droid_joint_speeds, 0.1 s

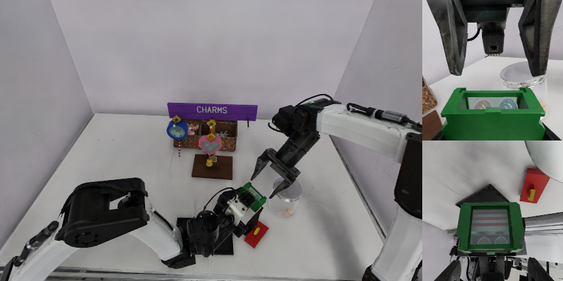R joints 27 103 86 -72 -37 67, 249 -158 165, -28 54 -80, -67 -70 -24, 61. L joints -74 136 66 72 -31 15, 236 -124 107, 72 -69 2, -67 -70 -25, 74. Camera -163 -11 691, 75 0 -67, 2 -100 2

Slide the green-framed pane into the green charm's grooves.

[-0.09, -0.01, 0.19, -0.25, 0.00, -0.10, 0.35, 0.00, 0.00, 0.00, 0.00, 0.00, 0.00, 0.27]
